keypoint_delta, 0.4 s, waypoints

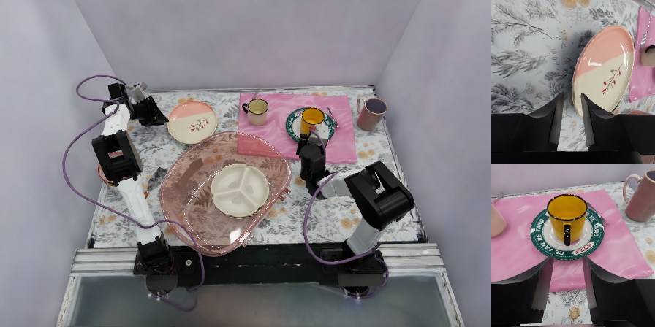R 220 850 594, 21 15 97, 98 -1 -21, 42. L -362 887 736, 48 66 58, 83 -56 -5, 26. Camera 952, -2 86 51, 100 3 0

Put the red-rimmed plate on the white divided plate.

R500500500496500501504500499 L512514503495506500501500499
